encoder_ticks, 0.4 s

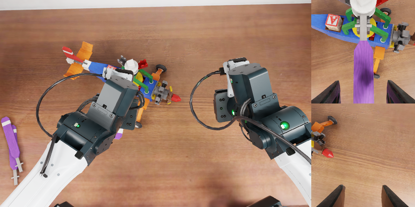R joints 22 66 65 -51 8 11, 292 -154 245, 60 10 -79, 15 -99 -1, 39. L joints -34 71 62 -47 -15 -18, 289 105 217, 59 -9 -80, -19 -98 -3, 50. Camera 24 20 904, 36 0 -93, -3 -100 -1
2302,2804,2785,1462,2142,2174,39,1657,2857,2755,1514,1875,1842,50

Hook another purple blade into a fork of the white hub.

2302,2804,2785,1462,2142,2174,40,1807,2818,2794,1411,1958,1884,50
